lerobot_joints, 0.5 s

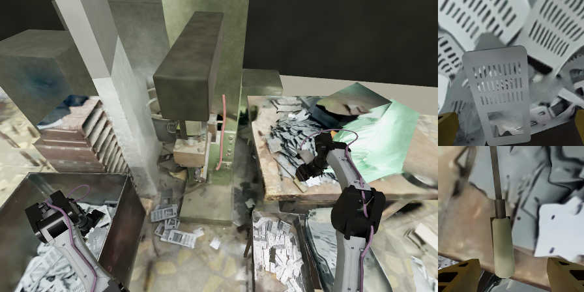R joints -4 139 130 -68 -6 -31, 525 -330 76, 23 9 -97, 46 -89 3, 52. L joints 50 152 90 -18 4 -23, 305 662 -180, 17 10 -98, 95 -29 13, 94. Camera -50 28 822, 70 5 -72, 8 -100 1
{"right_j1.pos": -3.8, "right_j2.pos": 139.2, "right_j3.pos": 130.0, "right_j4.pos": -67.7, "right_j5.pos": -5.9, "right_j6.pos": -31.0, "right_grip.pos": 55, "left_j1.pos": 50.4, "left_j2.pos": 151.8, "left_j3.pos": 90.1, "left_j4.pos": -17.8, "left_j5.pos": 4.0, "left_j6.pos": -23.3, "left_grip.pos": 100}

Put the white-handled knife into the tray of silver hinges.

{"right_j1.pos": -3.2, "right_j2.pos": 143.3, "right_j3.pos": 135.0, "right_j4.pos": -71.2, "right_j5.pos": -6.8, "right_j6.pos": -32.3, "right_grip.pos": 55, "left_j1.pos": 50.8, "left_j2.pos": 156.7, "left_j3.pos": 93.7, "left_j4.pos": -18.4, "left_j5.pos": 2.9, "left_j6.pos": -26.5, "left_grip.pos": 100}
